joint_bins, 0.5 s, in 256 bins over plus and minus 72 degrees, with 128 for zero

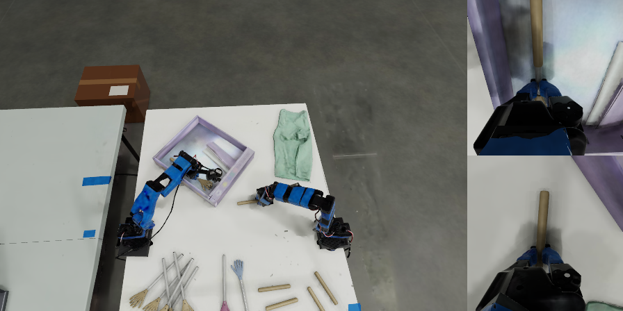R joints 32 20 12 46 -44, 132 -94 14, 10 20 -97, 96 23 15, 12. L joints -54 50 -43 81 3, 228 149 23, 3 -4 -100, 80 -59 4, 8. Camera -162 14 911, 47 -1 -88, 0 -100 1

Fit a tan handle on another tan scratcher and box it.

127 122 120 143 125 0 128 123 131 127 128 50
